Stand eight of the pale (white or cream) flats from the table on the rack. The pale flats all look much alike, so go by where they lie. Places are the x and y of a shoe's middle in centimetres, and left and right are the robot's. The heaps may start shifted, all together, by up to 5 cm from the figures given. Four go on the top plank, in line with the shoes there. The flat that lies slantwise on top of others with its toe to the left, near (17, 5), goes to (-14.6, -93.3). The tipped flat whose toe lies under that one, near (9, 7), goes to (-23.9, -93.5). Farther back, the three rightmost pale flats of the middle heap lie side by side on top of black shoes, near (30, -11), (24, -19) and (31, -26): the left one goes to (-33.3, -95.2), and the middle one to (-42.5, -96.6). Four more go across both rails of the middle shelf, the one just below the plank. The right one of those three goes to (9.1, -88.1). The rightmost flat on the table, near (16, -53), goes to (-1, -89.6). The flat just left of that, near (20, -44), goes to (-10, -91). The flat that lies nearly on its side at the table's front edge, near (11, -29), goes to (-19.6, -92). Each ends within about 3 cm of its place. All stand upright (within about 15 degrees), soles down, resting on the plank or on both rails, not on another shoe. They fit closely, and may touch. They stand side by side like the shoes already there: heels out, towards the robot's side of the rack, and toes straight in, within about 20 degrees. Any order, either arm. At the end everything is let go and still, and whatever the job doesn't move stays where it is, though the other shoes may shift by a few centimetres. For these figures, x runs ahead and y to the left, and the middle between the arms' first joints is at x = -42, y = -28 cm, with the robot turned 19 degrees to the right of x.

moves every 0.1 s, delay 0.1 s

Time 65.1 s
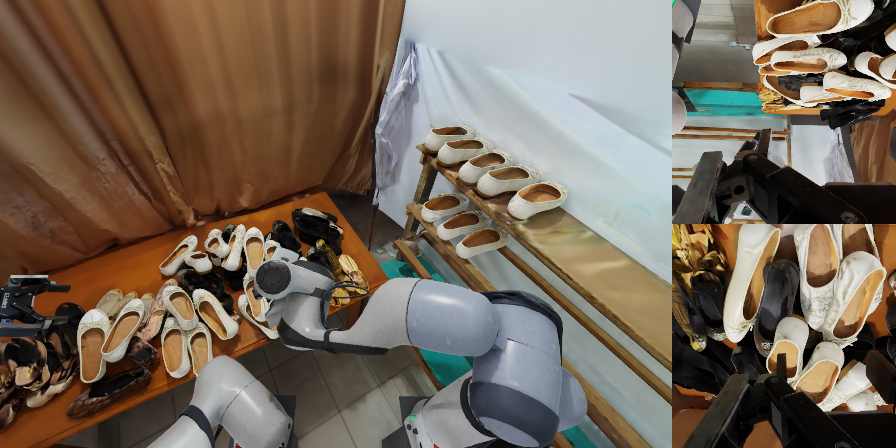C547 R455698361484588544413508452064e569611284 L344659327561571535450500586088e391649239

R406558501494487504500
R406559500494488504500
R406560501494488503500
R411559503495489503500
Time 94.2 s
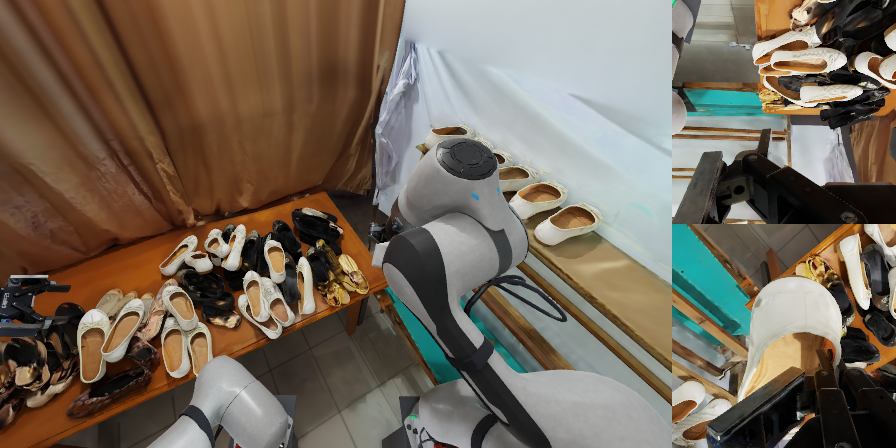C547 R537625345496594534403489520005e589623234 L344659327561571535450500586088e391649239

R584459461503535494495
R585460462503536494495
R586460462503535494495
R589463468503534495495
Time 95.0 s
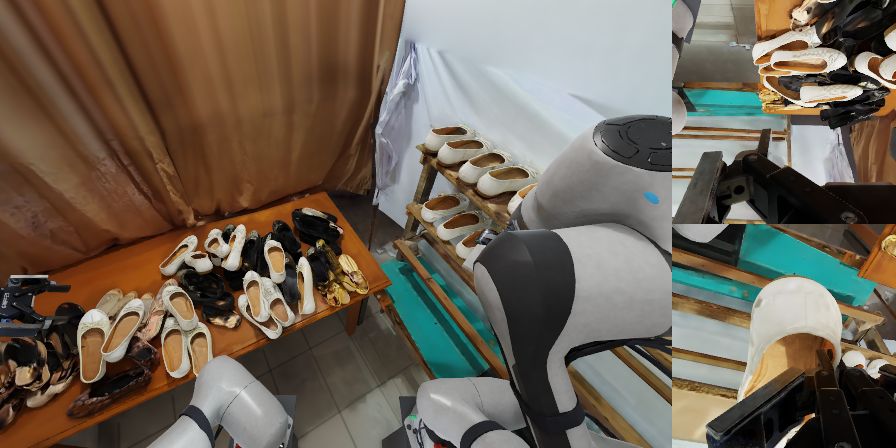C547 R584608319524593527428498569005e582629226 L344659327561571535450500586088e391649239

R598494522501515496495
R594501536502510496495
R591506548502507496495
R588510554501506496495
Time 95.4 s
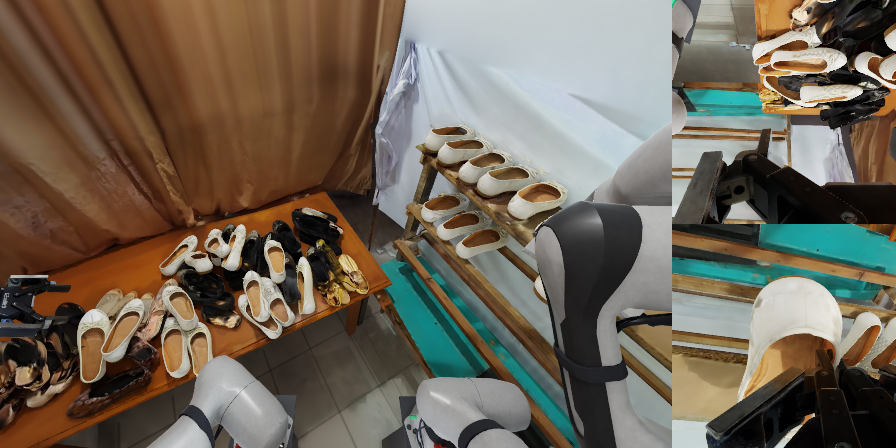C547 R609607322527593525436497577005e583628227 L344659327561571535450500586088e391649239

R587512554500505496495
R583511552500505495495
R579510549500504495495
R569508543501504494495
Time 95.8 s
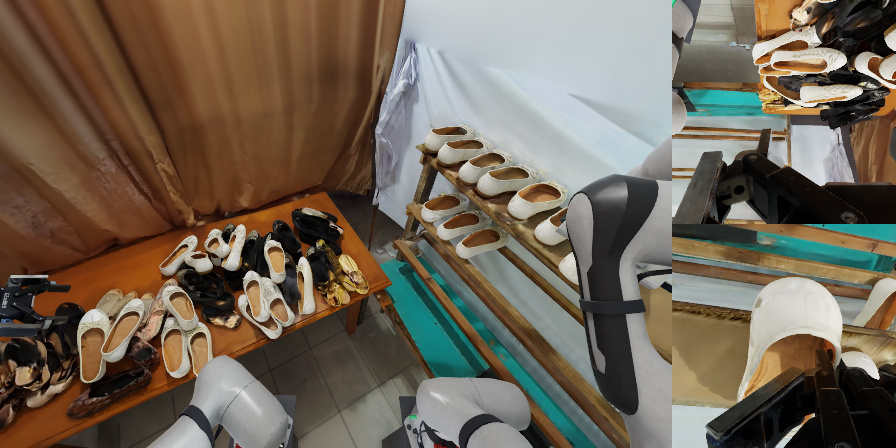C547 R631612335526593525437497578005e587624233 L344659327561571535450500586088e391649239

R561506537501504494495
R551507532501503494495
R544509528501503494495
R532513524501503494495
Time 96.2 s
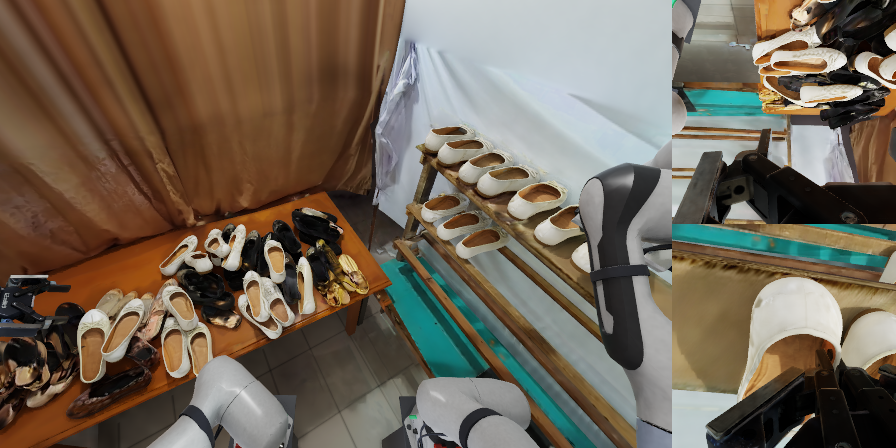C547 R646616344526593524438497578005e589620238 L344659327561571535450500586088e391649239

R523517520501503494495
R517516516501503494495
R514515513501503494495
R514512509502503494495
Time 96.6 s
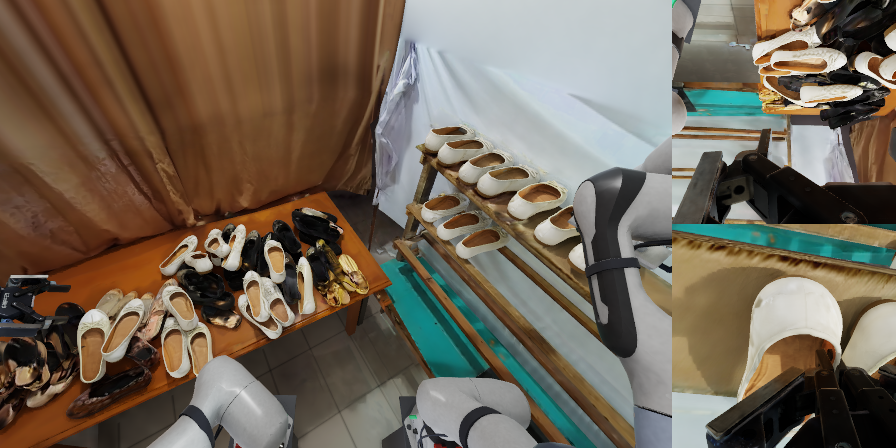C547 R649622348526594524438498578005e590620239 L344659327561571535450500586088e391649239

R514510507502504495495
R514505505503504495495
R513503504503504495495
R513503504503504495495
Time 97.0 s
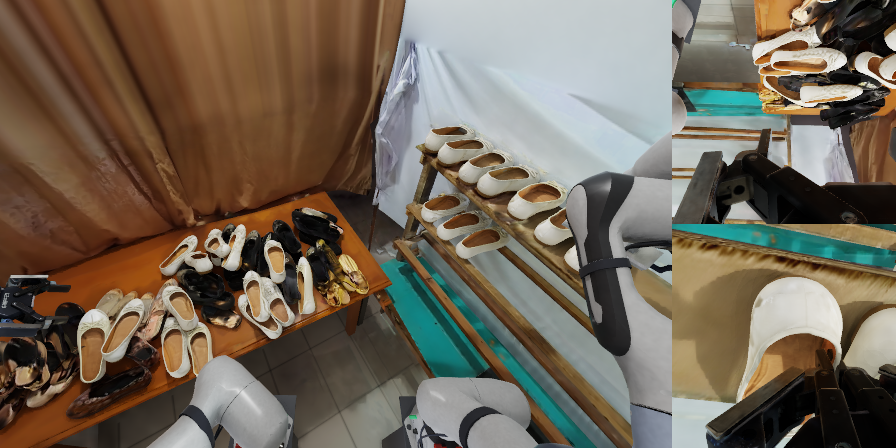C547 R649624349526594523437499578005e590620239 L344659327561571535450500586088e391649239

R513502504503504495495
R513502504503504495495
R513502504503504495495
R511501503502504496495
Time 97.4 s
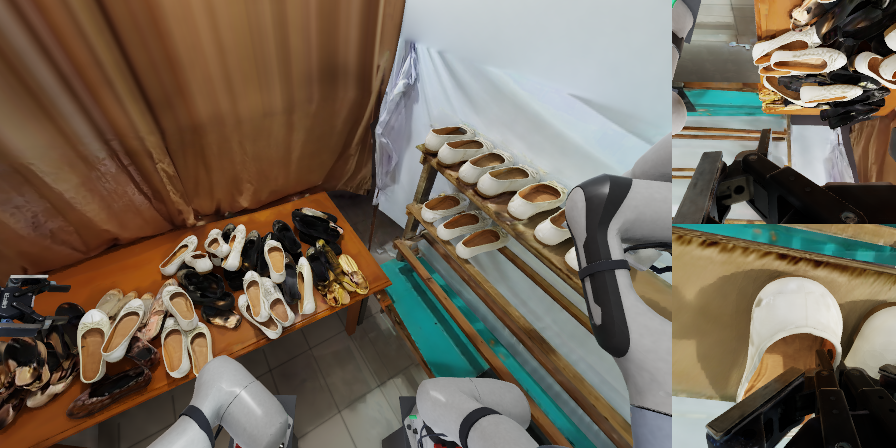C547 R650625350528593523438499578005e590620239 L344659327561571535450500586088e391649239

R506499502502503497495
R502497500
R500497500
R499497500
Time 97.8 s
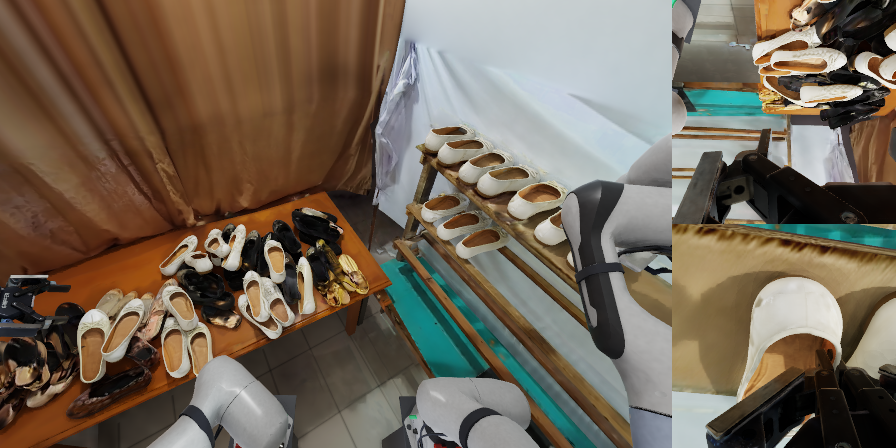C547 R653625350531592524440499580005e590621238 L344659327561571535450500586088e391649239

R498498501
R498499501
R499499501
R499500501
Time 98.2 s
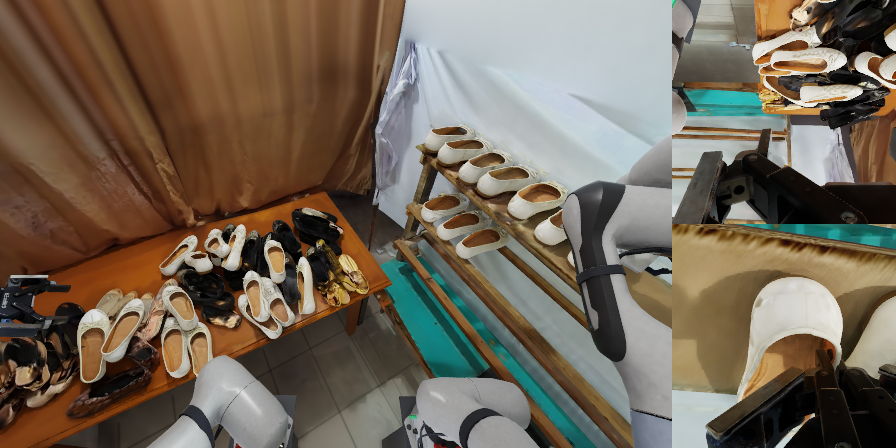C547 R653625350532592525440499580005e590621238 L344659327561571535450500586088e391649239

hold
hold
hold
R500499500499500500520
R501498500499500501520
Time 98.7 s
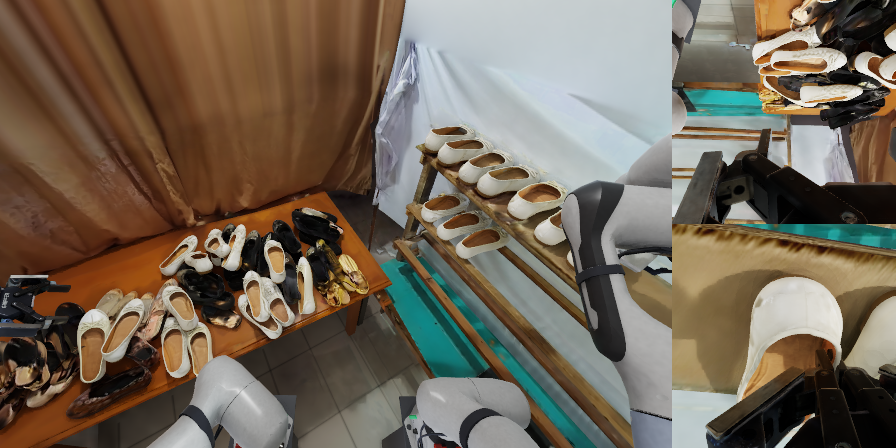C547 R652625350532592525440499580005e590621238 L344659327561571535450500586088e391649239

R501498500499500501520
R501497499499500501509
R495485496
R490472492
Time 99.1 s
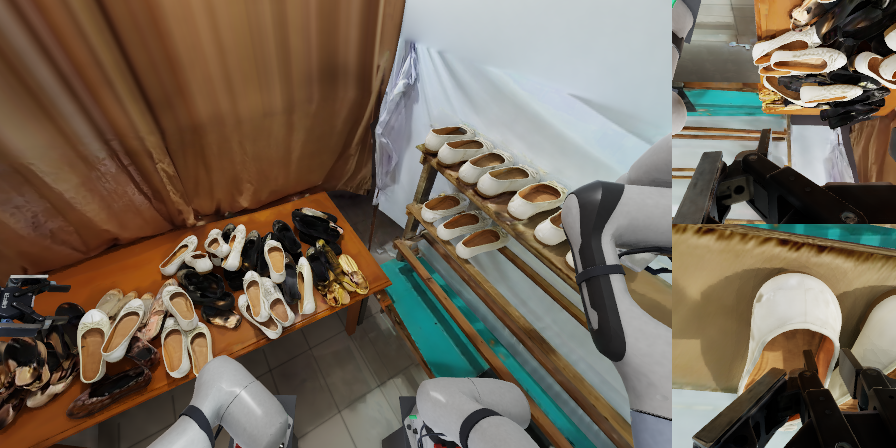C547 R652624350532591525440499580025e590621238 L344659327561571535450500586088e391649239

R473460483
R459452476
R440455470498500502540
R426461467499500503540
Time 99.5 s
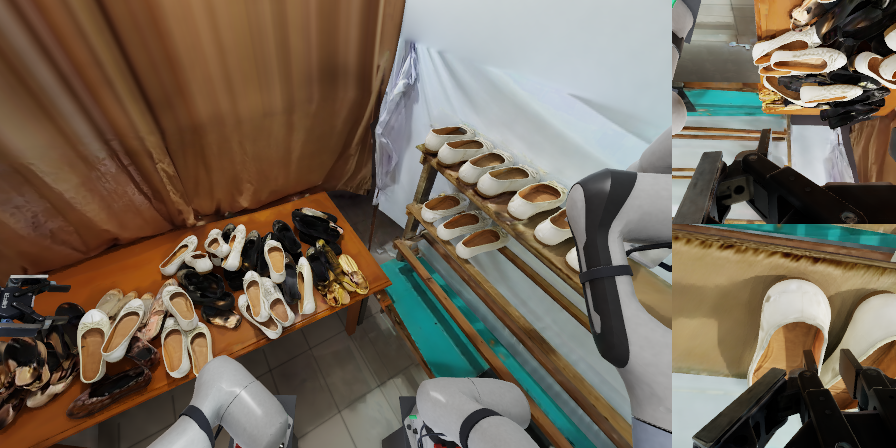C547 R645613345534591525440501580026e589621237 L344659327561571535450500586088e391649239

R415479471500499504540
R409494475500498504540
R413520490500497504532
R418540504499496504520
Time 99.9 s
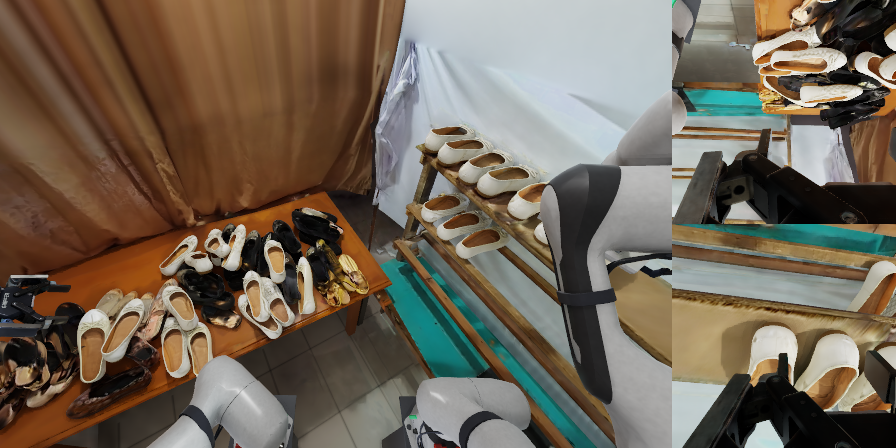C547 R621604336535590526440500580068e585623234 L344659327561571535450500586088e391649239

R427561517499496503508
R434573525499496503500
R438578530500496503500
R439580530500496503500
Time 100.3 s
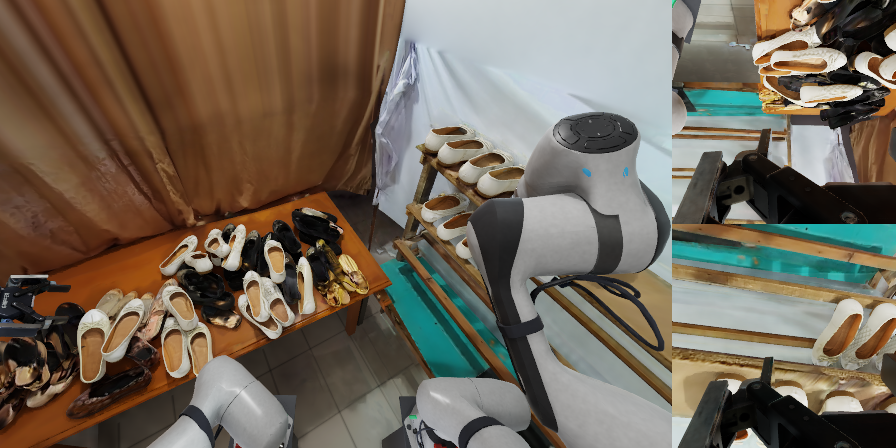C547 R597617341534590527437500578083e581627229 L344659327561571535450500586088e391649239

R439578528501495503500
R438576527501494503500
R437575525502493503500
R436573524502491503500
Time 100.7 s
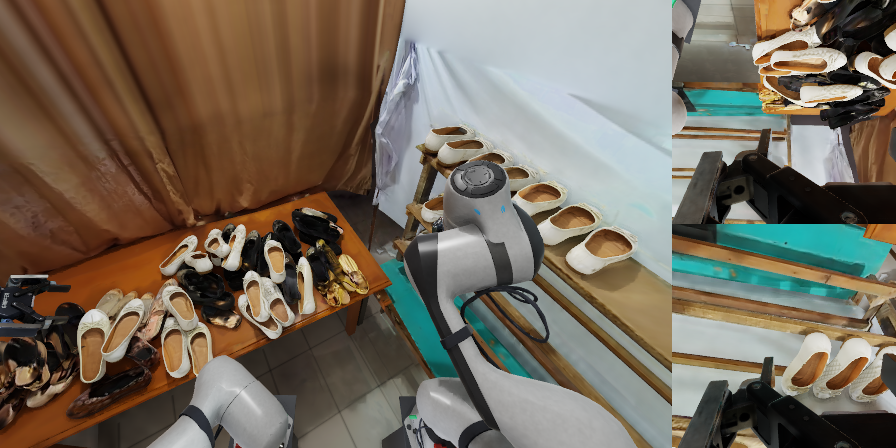C547 R579638350535589530434501575083e579630226 L344659327561571535450500586088e391649239

R436573522502490503500
R436572521503488503500
R436571520503487503500
R436571520503486502500
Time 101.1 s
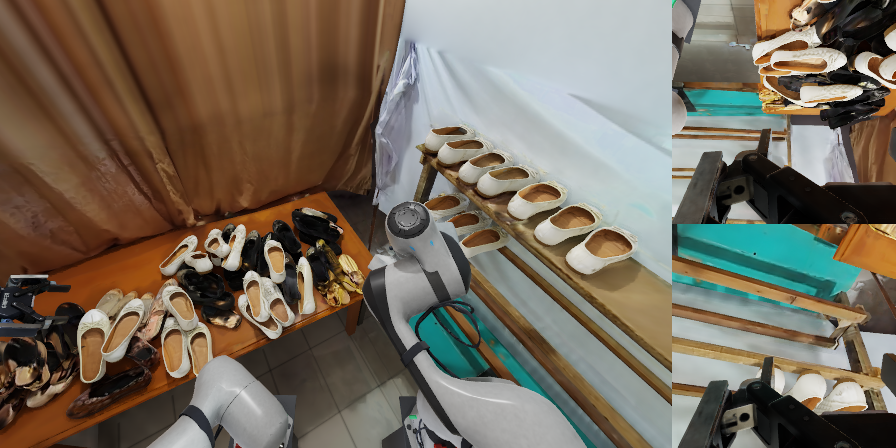C547 R559658358533586538426499567083e578631225 L344659327561571535450500586088e391649239

R436571520503484502500
R434571521502483501500
R432572521501481501500
R431573521501480501500
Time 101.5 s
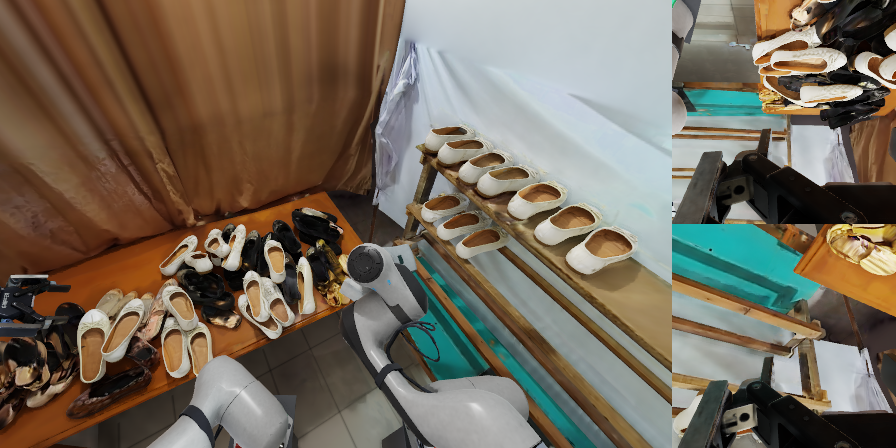C547 R540677364529581551415498552083e578631225 L344659327561571535450500586088e391649239

R430574521501479500500
R430574520501478500500
R433573521502478498500
R435571524503477497500
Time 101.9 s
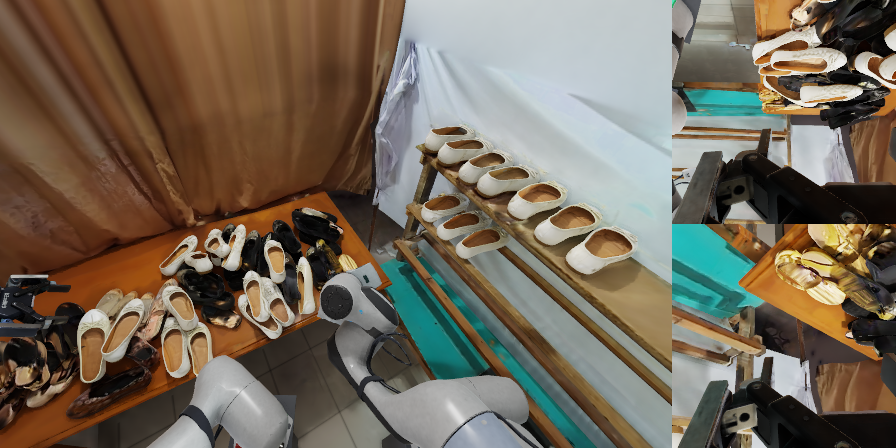C547 R517698368518576562404498529083e572626232 L344659327561571535450500586088e391649239

R436571525503477496500
R435570525503476497500
R437565525503478497500
R438558526504479498500
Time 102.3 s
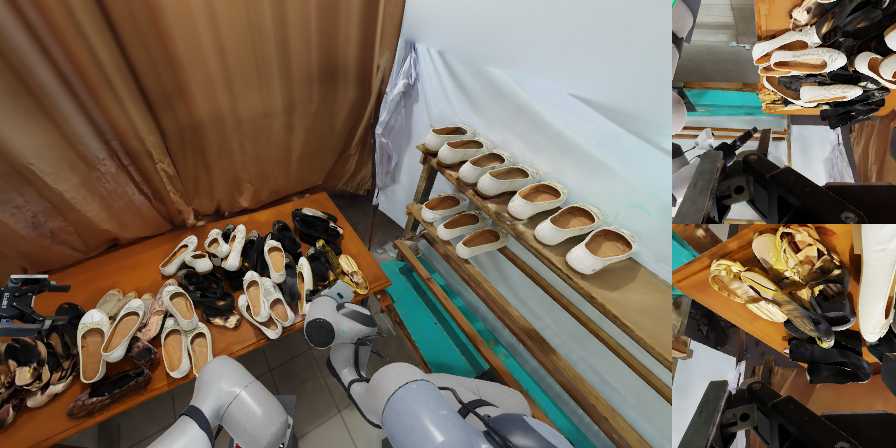C547 R497720371504570571400504501083e556625242 L344659327561571535450500586088e391649239

R448542525504484499500
R458528525505488499500
R476508523505494500500
R486495520506498501500
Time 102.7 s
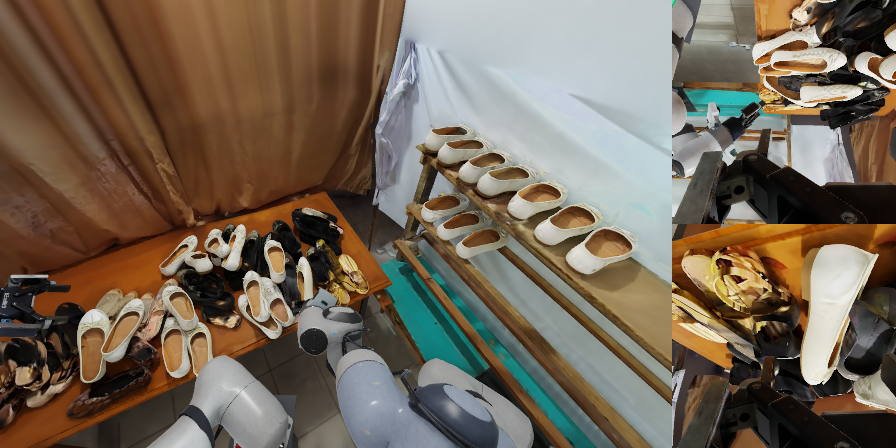C547 R483737373492570571402507481083e538630251 L344659327561571535450500586088e391649239

R493488518505501501500
R495486516504502502500
R496486516504502503500
R497486516504502503500
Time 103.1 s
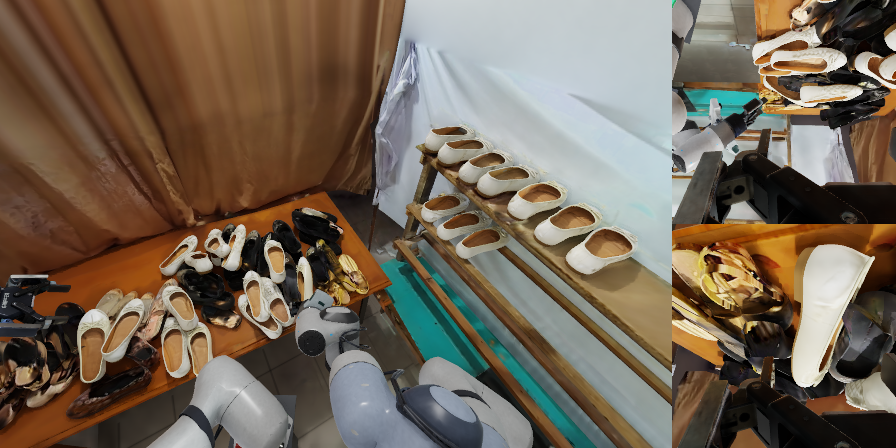C547 R481739374491569572403509479083e535633251 L344659327561571535450500586088e391649239

R498488515503502502500
R499491512503502502500
R499495507
R500498503
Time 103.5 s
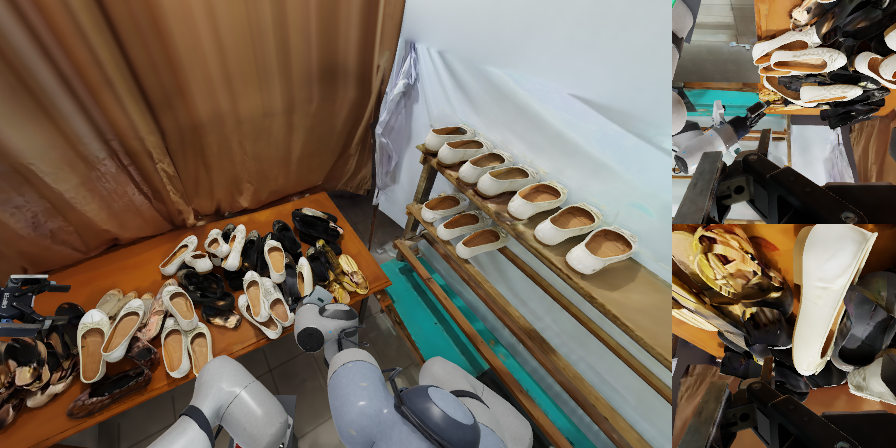C547 R480736378491567573402507481083e534633251 L344659327561571535450500586088e391649239

hold
hold
hold
R501501498
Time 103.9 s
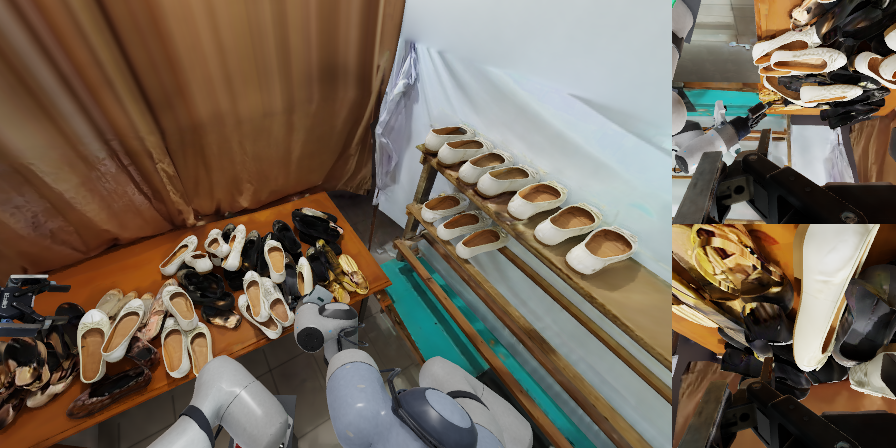C547 R480735378491566574402507481083e533634251 L344659327561571535450500586088e391649239

R501501498
R501501498
R501501498
R501501498
R501501498
R501501498
R501501498
R501501498
R501501498
R500501498
hold
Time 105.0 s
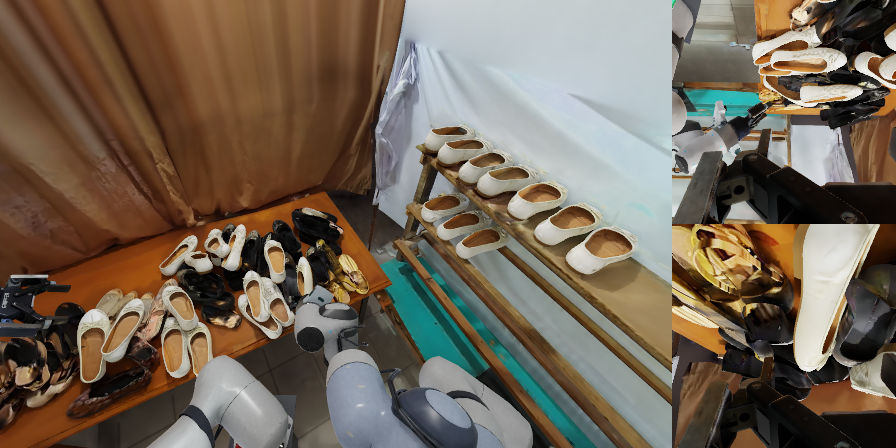C547 R480735378491566574402507482083e533634251 L344659327561571535450500586088e391649239

hold
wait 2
R500514506
R501528512
R501544518
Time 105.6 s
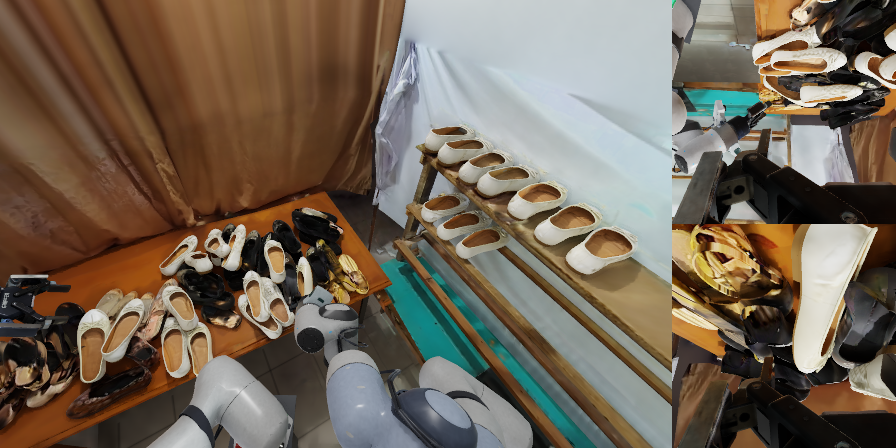C547 R480737378490567574402506481083e532635251 L344659327561571535450500586088e391649239

R502553525
R501549525502501499500
R498543522503502499500
R495529516504501499500
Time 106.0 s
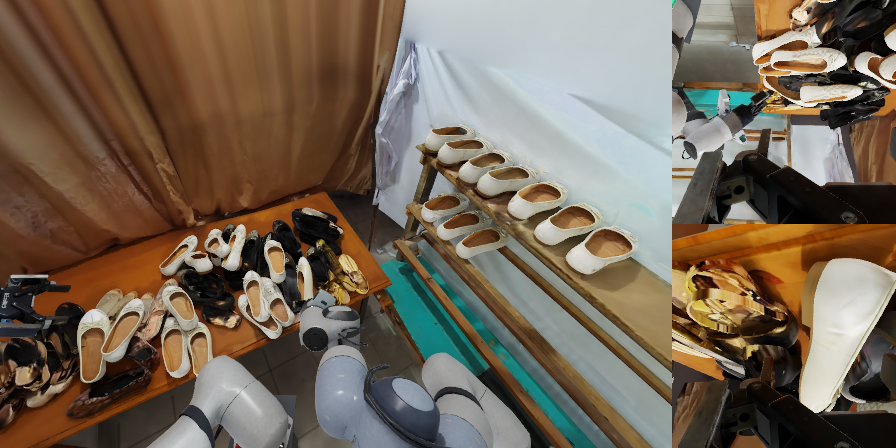C547 R482751381490569572402506481083e524642256 L344659327561571535450500586088e391649239

R492517510503501500500
R490508507503500501500
R491504506
R497502506
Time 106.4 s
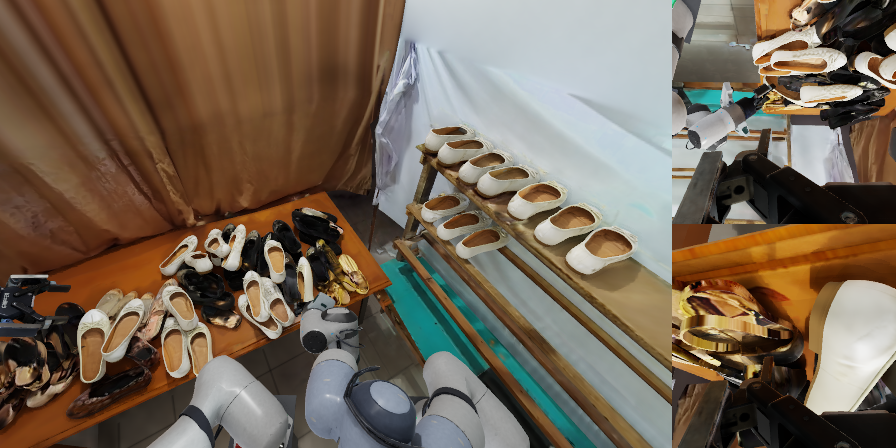C547 R482757383492568573402509481083e518649257 L344659327561571535450500586088e391649239

R502501507
R508501508
R514500509
R516500508501501501460
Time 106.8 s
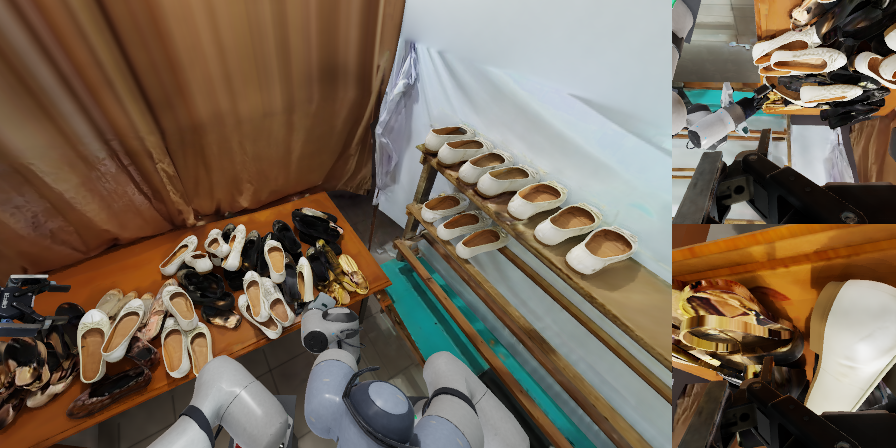C547 R483757383491568573402508481083e518650257 L344659327561571535450500586088e391649239

R516500508501501501460
R510500506501501501460
R506500505501501500460
R503500505501501500460
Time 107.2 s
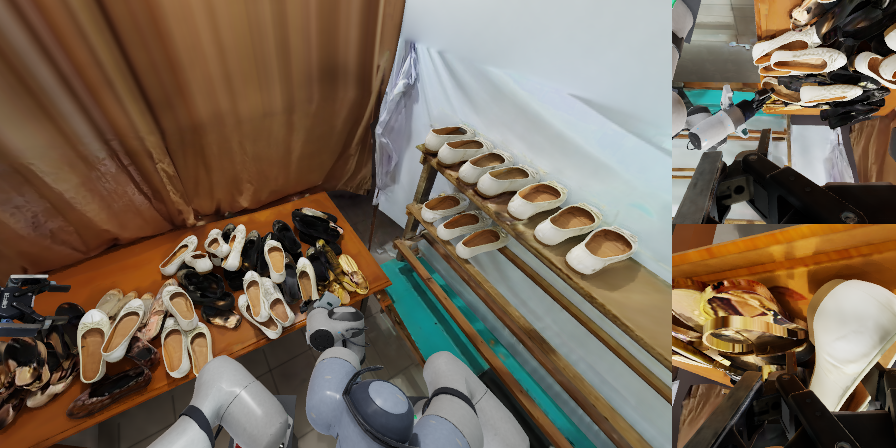C547 R487757384491567573402507481045e518650258 L344659327561571535450500586088e391649239

R502500505501500500461
R503500505501501500475
R499500504501500500486
R498499504501500501490
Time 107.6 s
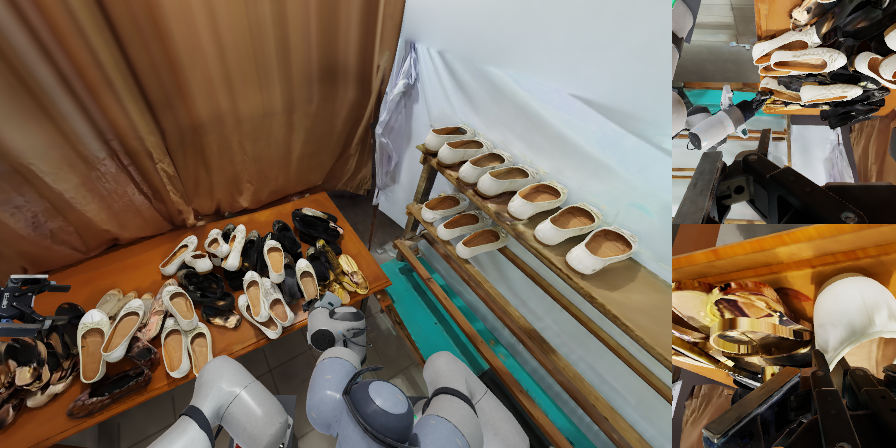C547 R488757384492568573402507482010e518650258 L344659327561571535450500586088e391649239

R498499504501500501490
R498488504501500501491
R498477504
R498457503
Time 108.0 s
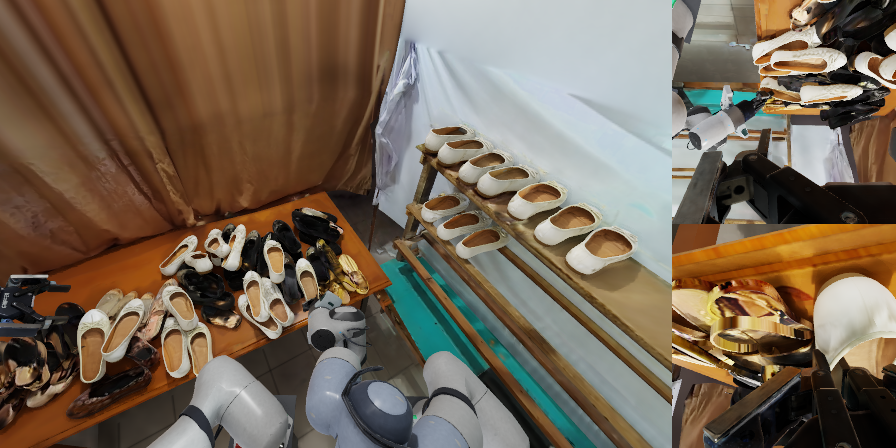C547 R488756385491567574402507482010e518650257 L344659327561571535450500586088e391649239

R498442499
R499442492497499499491
R502451485494500498491
R506475482491500498491
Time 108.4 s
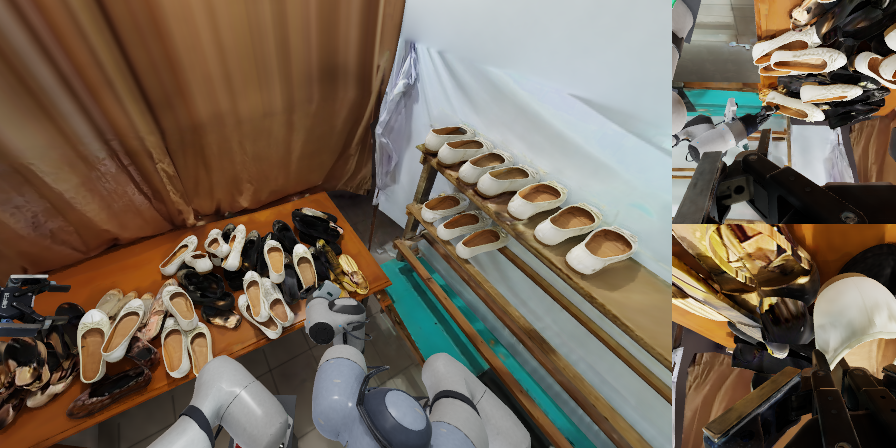C547 R486738390490561579402507483009e522645254 L344659327561571535450500586088e391649239

R508496482490499498491
R509509485491499497491
R509512488492499497491
R508510490494499497491
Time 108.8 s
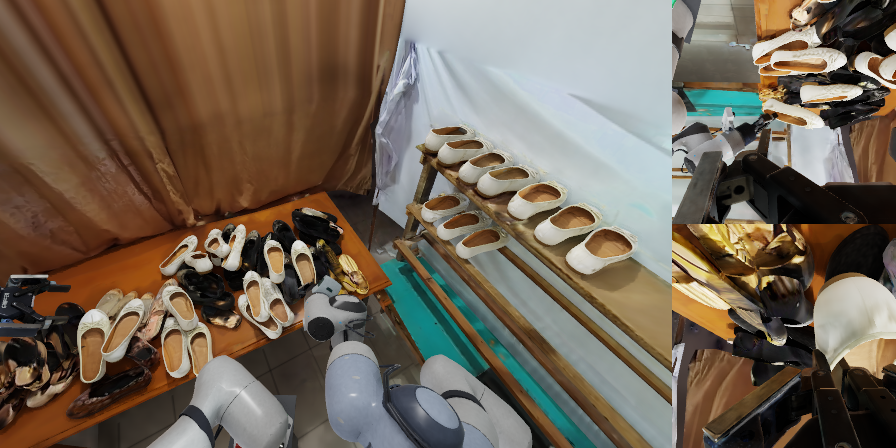C547 R486732388490562577402505483009e529637253 L344659327561571535450500586088e391649239

R507509491494499497491
R504508491494499498491
R501505492495499500491
R499502493496500501491
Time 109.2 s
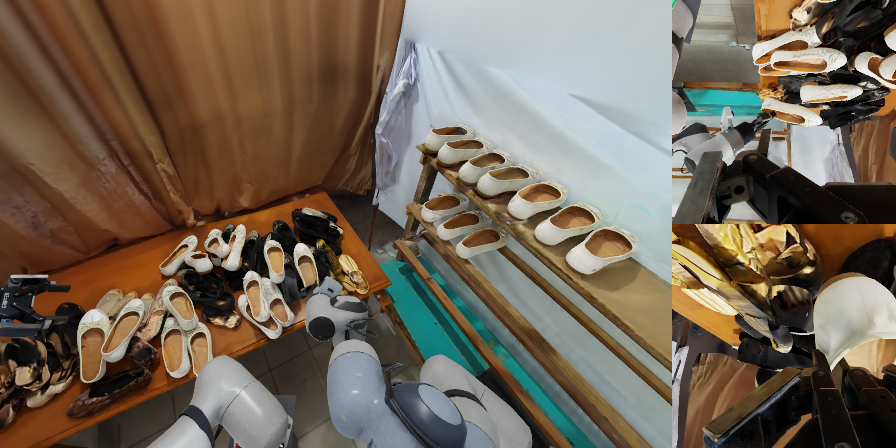C547 R488734387492565576402509482009e530636254 L344659327561571535450500586088e391649239

R498500496497500501491
R499499498
hold
hold
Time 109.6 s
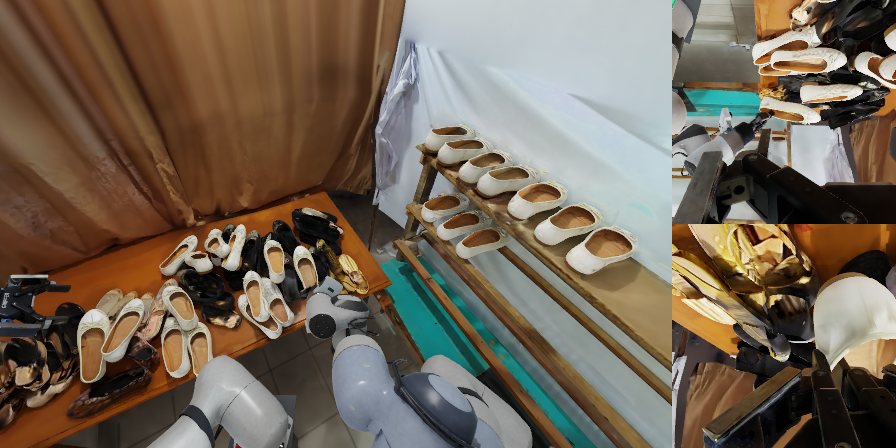C547 R488734385491568573402507482009e533632256 L344659327561571535450500586088e391649239

hold
hold
hold
hold
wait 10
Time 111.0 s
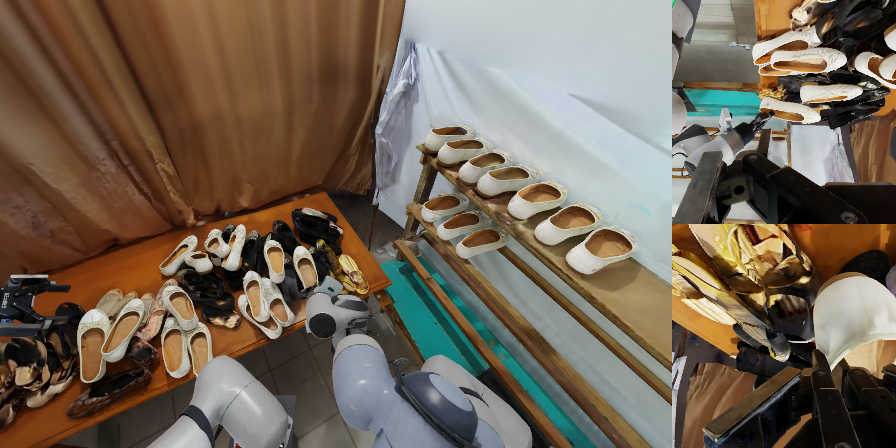C547 R488734385491568573402507482009e533632256 L344659327561571535450500586088e391649239

hold
hold
R498500500
R498500500
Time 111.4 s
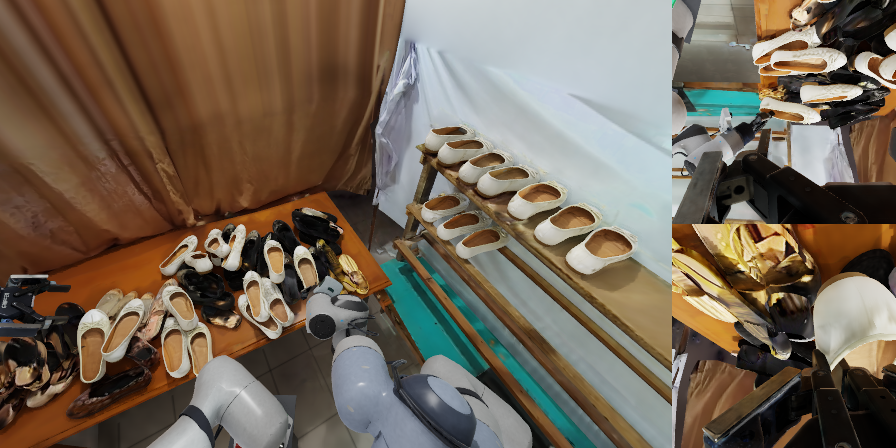C547 R488734386492567574402508482009e533633255 L344659327561571535450500586088e391649239

R498500500
R508489496500504502491
R518479493500508502491
R535462487499515502491
R549452480498520503491
R560447471495524504491
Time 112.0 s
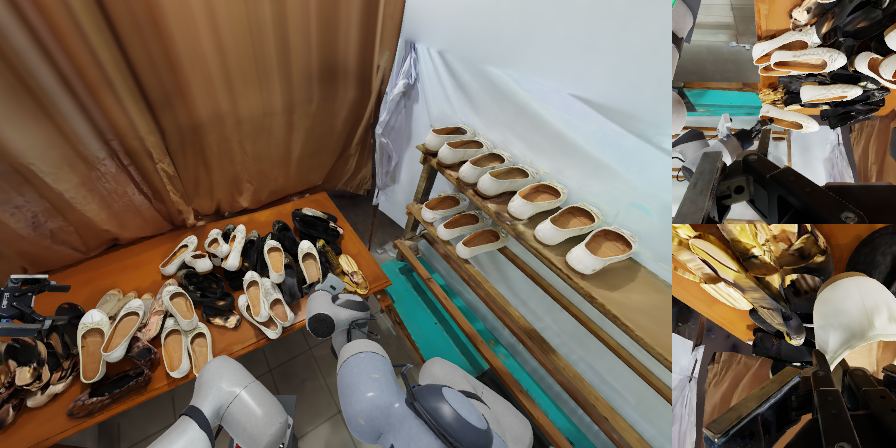C547 R493725386498564577401507491009e539631250 L344659327561571535450500586088e391649239

R566450465493526505491
R570456462492527504491
R573458464492527503491
R576456465494527501491
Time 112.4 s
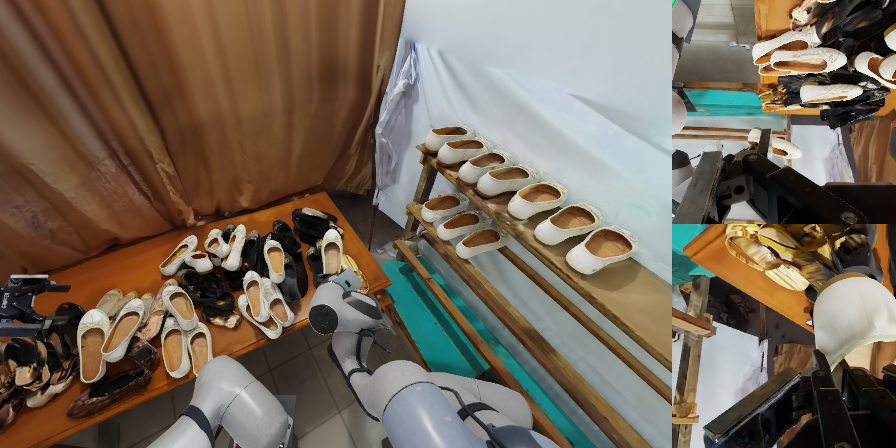C547 R510705378514567573402500519009e559627237 L344659327561571535450500586088e391649239

R579453466495528500491
R581455463495529499491
R580457460495530499491
R579464456494531500491
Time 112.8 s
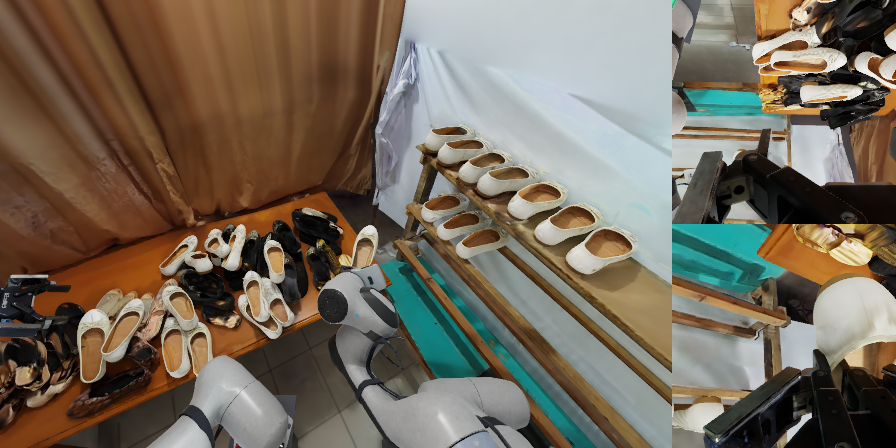C547 R531687369533569565413496549009e570633224 L344659327561571535450500586088e391649239

R579470452493532501491
R579480449492534502491
R580488448492535503491
R583496456492533503491
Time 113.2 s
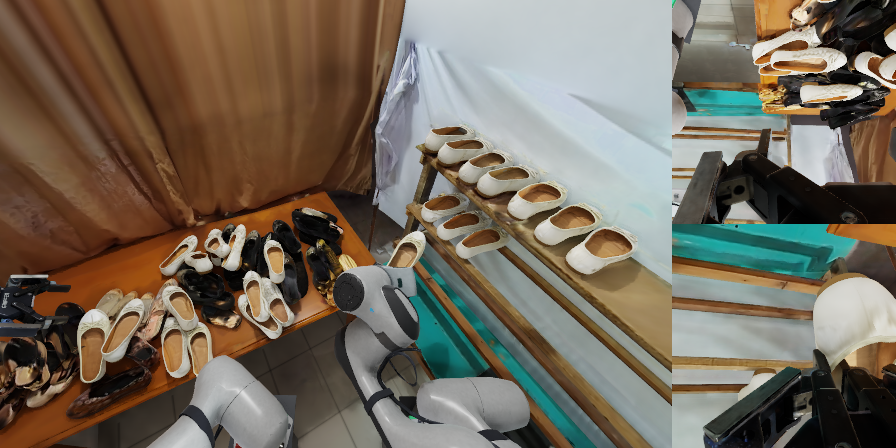C547 R554674354550571549435494576009e572643215 L344659327561571535450500586088e391649239

R586500464493531503491
R590504481493525502491
R595507494493521500491
R596512509492513499491
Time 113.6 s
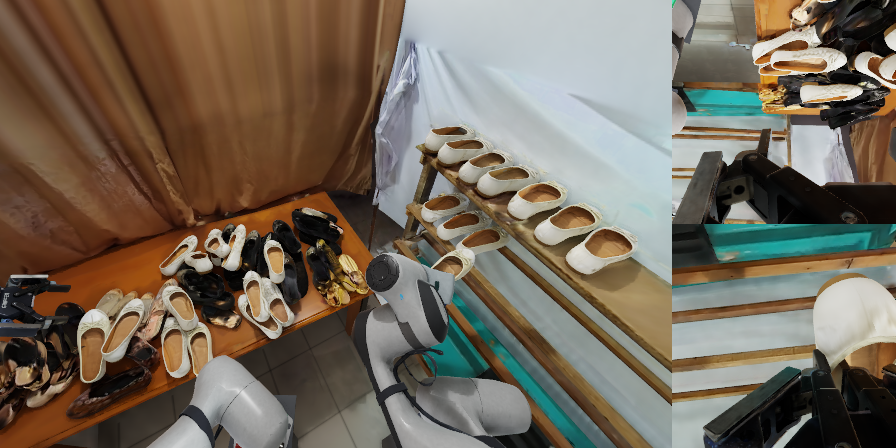C547 R577670345558575532461491592009e567650212 L344659327561571535450500586088e391649239

R593515520491507498491
R589517530491502498491
R586520536490500498491
R581522539489498498491
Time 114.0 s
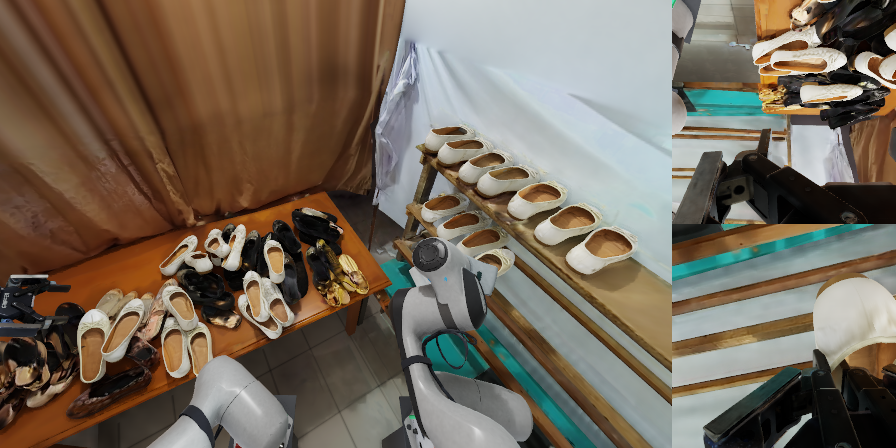C547 R603669350561575527472489595009e559647216 L344659327561571535450500586088e391649239

R578524541488498499491
R569525538488498499491
R561524535488498500491
R550524531488497500491
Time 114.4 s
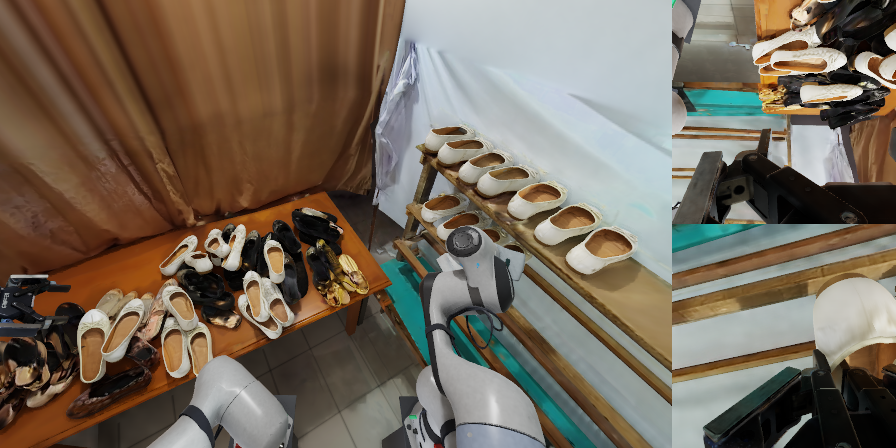C547 R624671360562574527472489595009e555637226 L344659327561571535450500586088e391649239

R543523528489497500491
R531528523489497500491
R521534519489497500491
R514535513490497500491
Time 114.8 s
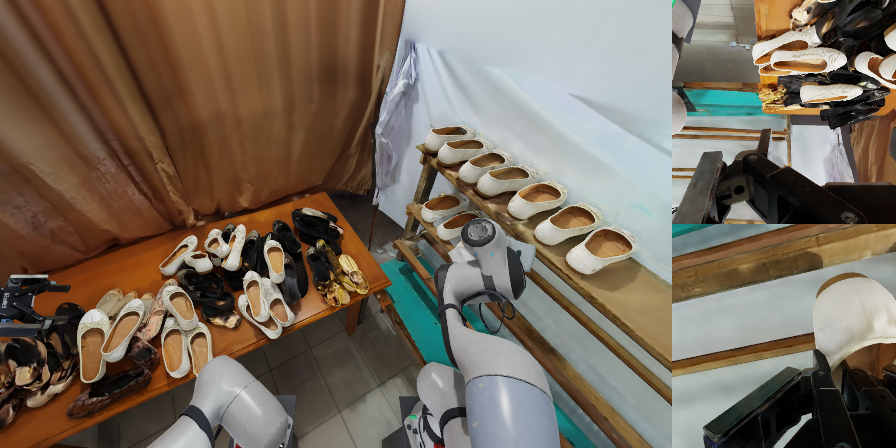C547 R634674366562574526472490596009e555628236 L344659327561571535450500586088e391649239

R510535509491498500491
R508533506491498500491
R508533503492499499491
R508530502492499499491
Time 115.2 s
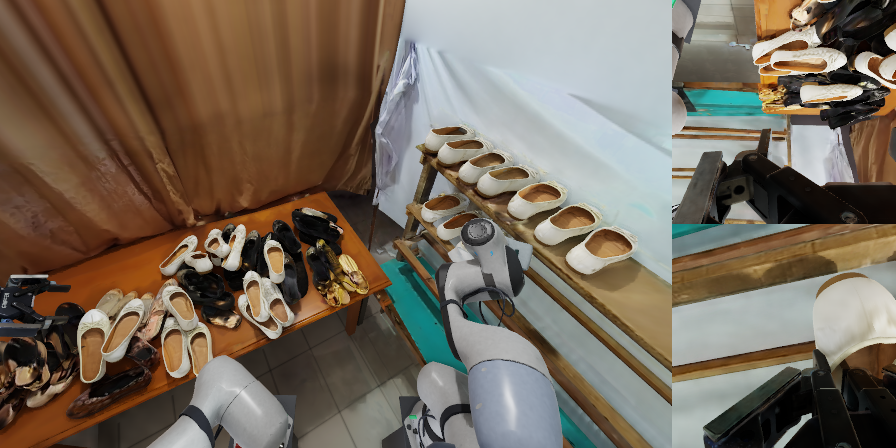C547 R635677369561575525471491595009e556626239 L344659327561571535450500586088e391649239

R508527502492499499491
R508524501492499499491
R509523502492499499491
R509522502492499499491
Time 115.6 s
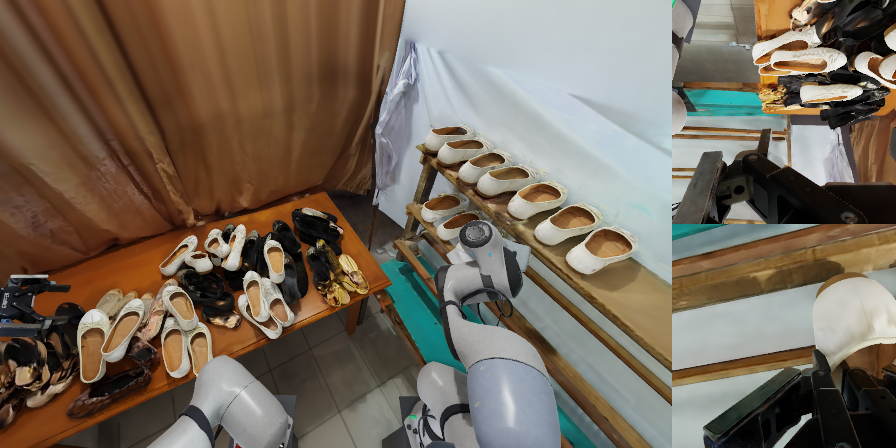C547 R634679369561575525471491595009e556626240 L344659327561571535450500586088e391649239

R509522502492499499491
R507521502493499500491
R505516502494499501491
R503510502496499501491
